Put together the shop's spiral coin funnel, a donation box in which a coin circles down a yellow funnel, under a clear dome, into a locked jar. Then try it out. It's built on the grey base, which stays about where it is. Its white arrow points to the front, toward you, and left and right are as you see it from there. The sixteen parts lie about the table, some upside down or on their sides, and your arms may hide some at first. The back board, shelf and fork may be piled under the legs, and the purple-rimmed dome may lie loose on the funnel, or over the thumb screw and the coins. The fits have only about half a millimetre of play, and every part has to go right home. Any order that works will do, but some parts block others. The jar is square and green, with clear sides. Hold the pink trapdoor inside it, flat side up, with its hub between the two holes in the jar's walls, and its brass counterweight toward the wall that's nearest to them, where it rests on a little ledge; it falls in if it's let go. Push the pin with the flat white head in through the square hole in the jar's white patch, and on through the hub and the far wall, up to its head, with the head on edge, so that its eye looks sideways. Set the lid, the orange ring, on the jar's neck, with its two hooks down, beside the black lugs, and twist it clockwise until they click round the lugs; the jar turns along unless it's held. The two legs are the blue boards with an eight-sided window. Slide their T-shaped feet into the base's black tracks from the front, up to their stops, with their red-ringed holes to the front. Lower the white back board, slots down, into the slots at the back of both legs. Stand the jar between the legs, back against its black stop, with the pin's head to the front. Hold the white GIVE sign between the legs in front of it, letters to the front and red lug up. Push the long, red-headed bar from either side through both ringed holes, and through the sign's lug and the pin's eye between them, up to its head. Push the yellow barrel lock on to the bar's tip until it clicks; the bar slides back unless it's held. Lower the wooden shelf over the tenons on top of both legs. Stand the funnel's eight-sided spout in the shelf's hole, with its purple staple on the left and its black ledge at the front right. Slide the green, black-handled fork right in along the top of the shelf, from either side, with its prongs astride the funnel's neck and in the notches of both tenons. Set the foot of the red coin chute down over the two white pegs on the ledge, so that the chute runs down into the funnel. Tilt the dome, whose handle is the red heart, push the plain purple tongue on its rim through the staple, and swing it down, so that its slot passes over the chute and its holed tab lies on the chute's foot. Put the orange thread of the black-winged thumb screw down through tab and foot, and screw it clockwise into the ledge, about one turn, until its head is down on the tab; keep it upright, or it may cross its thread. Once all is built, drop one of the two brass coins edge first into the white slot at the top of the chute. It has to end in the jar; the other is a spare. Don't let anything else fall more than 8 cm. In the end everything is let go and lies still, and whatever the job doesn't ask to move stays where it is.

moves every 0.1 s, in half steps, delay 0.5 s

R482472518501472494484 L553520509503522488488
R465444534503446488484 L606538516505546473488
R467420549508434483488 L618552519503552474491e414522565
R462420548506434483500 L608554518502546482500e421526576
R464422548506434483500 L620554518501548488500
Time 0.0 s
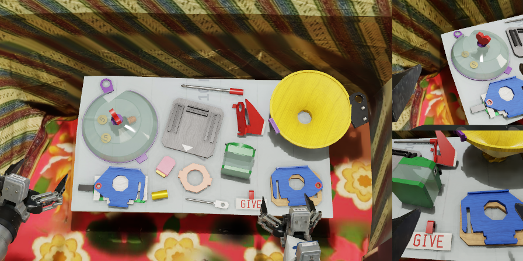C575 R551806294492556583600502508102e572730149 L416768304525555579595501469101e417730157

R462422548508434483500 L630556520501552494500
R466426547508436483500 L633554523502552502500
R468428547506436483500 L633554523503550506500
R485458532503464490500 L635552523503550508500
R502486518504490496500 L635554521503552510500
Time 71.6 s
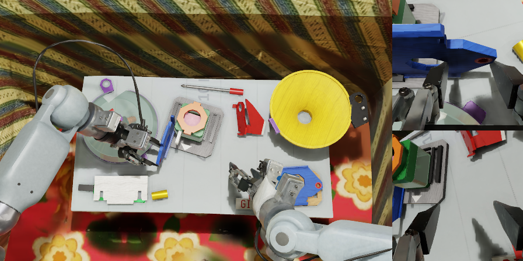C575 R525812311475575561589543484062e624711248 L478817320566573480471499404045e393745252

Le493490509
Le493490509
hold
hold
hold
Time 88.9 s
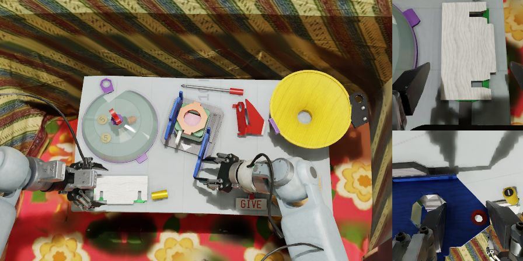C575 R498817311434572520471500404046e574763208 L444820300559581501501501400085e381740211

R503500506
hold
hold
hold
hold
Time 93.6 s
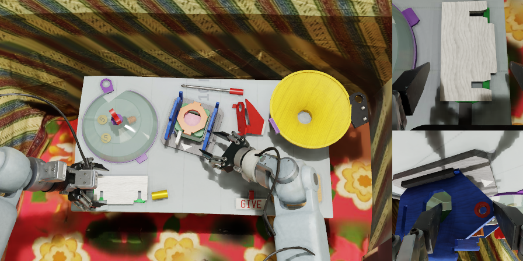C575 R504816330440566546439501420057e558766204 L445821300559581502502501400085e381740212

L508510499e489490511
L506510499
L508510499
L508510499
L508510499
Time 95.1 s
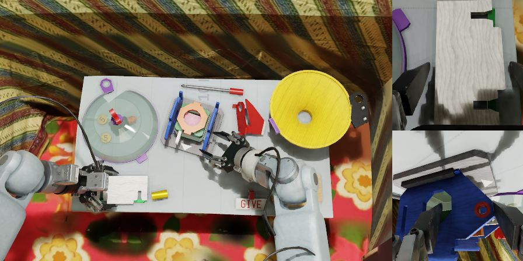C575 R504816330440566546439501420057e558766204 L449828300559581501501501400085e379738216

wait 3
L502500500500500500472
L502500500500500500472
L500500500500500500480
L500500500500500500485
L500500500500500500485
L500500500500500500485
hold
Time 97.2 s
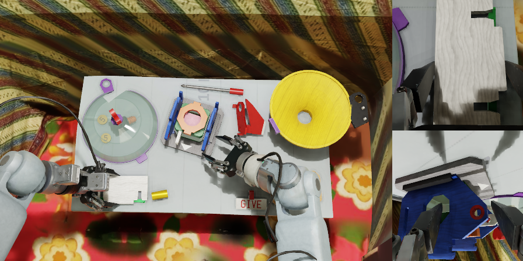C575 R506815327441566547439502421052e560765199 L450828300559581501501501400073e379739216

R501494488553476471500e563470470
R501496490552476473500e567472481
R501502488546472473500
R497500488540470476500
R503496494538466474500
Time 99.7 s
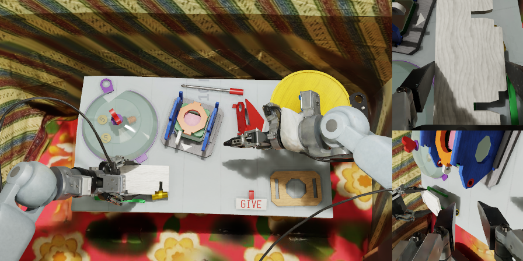C575 R516798320425566503566574511026e621701259 L466814305568571518497527404073e381739210

R513458489508472497500e466432521 L597434529537540490490
R516432476509476513500 L586438536533542493490
R509402465513476529500 L584432540531546491490
R506434477508488519500 L545458532520526496490
R501484488 L514488517506506499490
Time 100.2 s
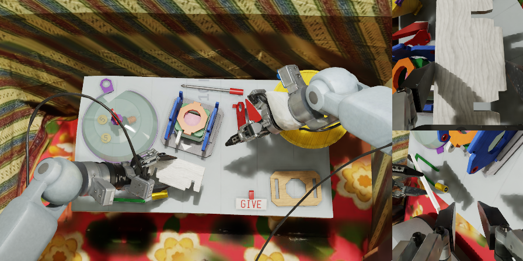C575 R518791319438576483567564538026e608674279 L490801308579559518476557421073e386745216

R497504492 L498506498
R499504494 L500502500
R499504494
R499504494
R502504496
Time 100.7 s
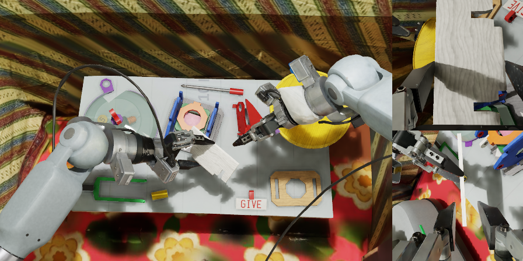C575 R521775315432570478551567554026e610663276 L508787314586550506460575448073e393750233

R502504496
R500504496
R500504496
R500504496
R500504496
R500504496
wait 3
R496504498
R492508497
R492508497
R490506499e470472521
R488508499e462464526
R498508498
R500508498
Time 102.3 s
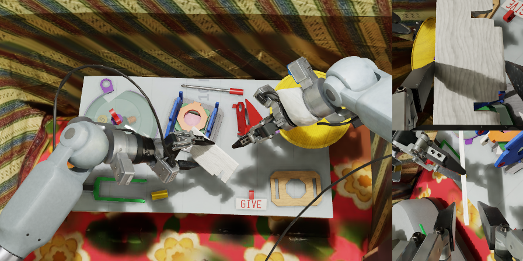C575 R520776314433570477552567553026e609663277 L508788314586551505459575448073e393751233

R492508501e475484514
R492508499e470480519
R496508498
R494508499
R492506499
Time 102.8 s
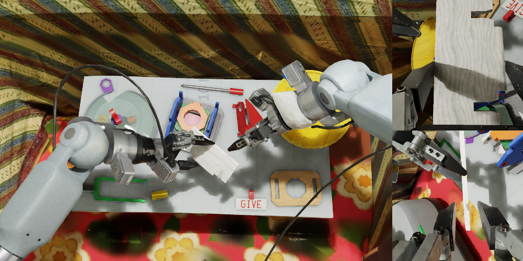C575 R518778313433570477552567553026e604660280 L508788314586551505459575448073e393751233

R492508497502498502500e477488512
R488508499e473486515
R496508498
R496506498
R492508499
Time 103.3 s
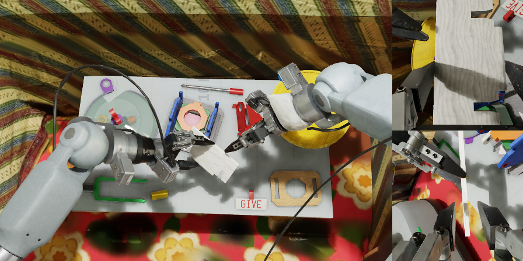C575 R516780312433570477552567553026e600658283 L508788314586551505459575448073e393751233

R490508497e483494510
R490508499e481494512
R492508499
R494506501
R496504500
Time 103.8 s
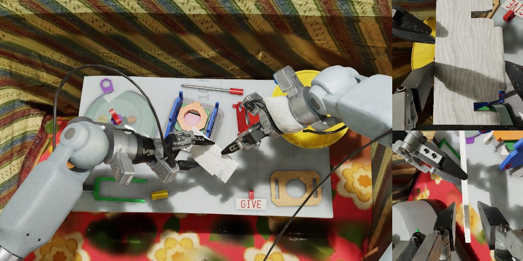C575 R515783312433570477551567554026e596657286 L508788314586551505459575448073e393751233

hold
hold
hold
hold
R498500502500500500474
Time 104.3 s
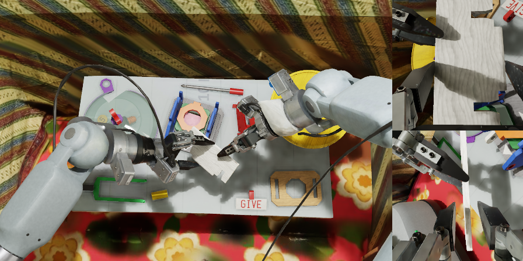C575 R513785311433570477551567554026e593657287 L508788314586551505459575448073e393751233

R500500500500500500474
R500500500500500500484
R500500500500500500495
R500500500500500500495
R500500500500500500495
L498500500500500500514
L498500500500500500513
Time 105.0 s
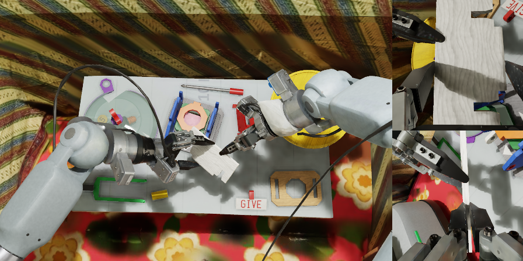C575 R512785311433570477551567554006e593657288 L508788314586550505459575448073e393751233

L500500500500500500511
hold
hold
hold
hold
hold
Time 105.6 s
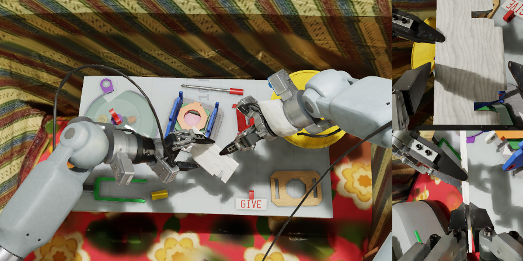C575 R512785311433570477551567554006e593657288 L508788314586550505459575448084e393750233

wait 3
L472484499
L445468495
L427480509498490504474
L427498517493482507474
R494460525515492492495 L423532536485466511481e465470475
R491420551529482487495e472416483 L419556554481454516495e478482476
R479412576537476484495 L419568554478450518500
R480436580538474482495 L417568556478450518500
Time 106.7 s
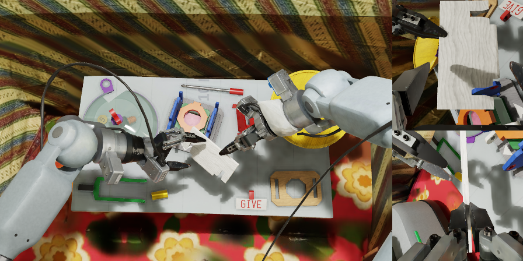C575 R512785311433570477551567554006e593656287 L501784314586551506460574447082e389747232

R479474592540474480495 L449540533487470511500
R476498609542474482495 L485514508496492502500
R479534598538476482495e457526532
R482560588536478482495e469548535
R480586568533480485495
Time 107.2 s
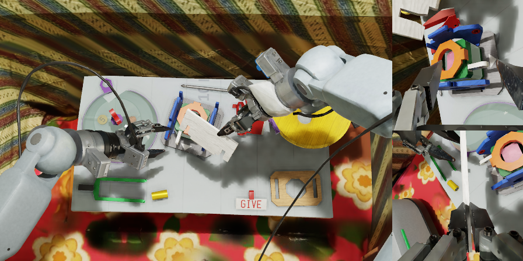C575 R511773321442580484548550572006e587645286 L481795327573563526475560424060e383743226

R480596560531480487495
R491562531515488492495e490554523
R501524510e513530507
R501498508
hold
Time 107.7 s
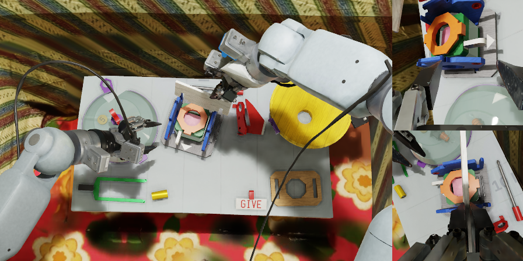C575 R507780345459591503535512593006e576646292 L477798329569566530479557420060e384743226

hold
hold
hold
R500510500
R498520500
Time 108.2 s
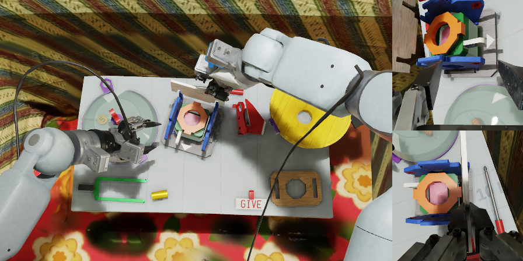C575 R505790351462592509528502596006e573654296 L477798329569566530480557420060e384743226

R498532502
R498536502e517544506
R500526500e524540502
R498518500
R496516504
R500520502
R498514502e512524501
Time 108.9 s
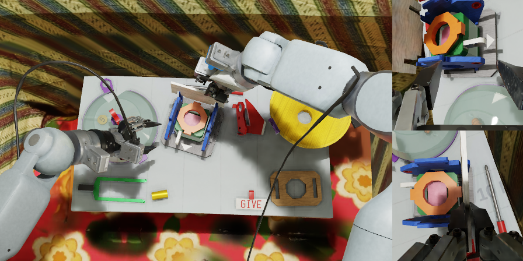C575 R505795351463592509528502596006e573657297 L477798329569566530480557420060e384743226

R498512500e516524498
R496512500
R498514500
R500514502
R498510502
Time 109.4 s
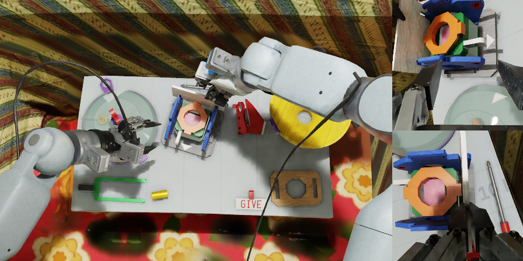C575 R505800351463592509528502596006e576664298 L477798329569566530480557420060e384743226

R498506502e508514499
Re508510499
hold
hold
hold
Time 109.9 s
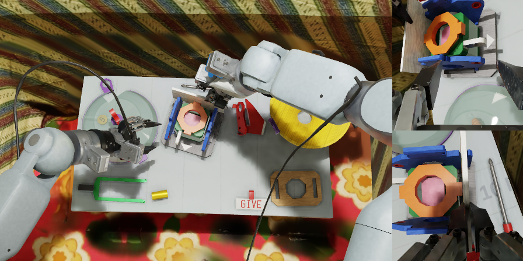C575 R505803351462592509529502596006e577668298 L477798329569566530480557420060e384743226

R500504502
R500510500
R498512500
R498514500
R498514500e506520499
R500516500e508522499
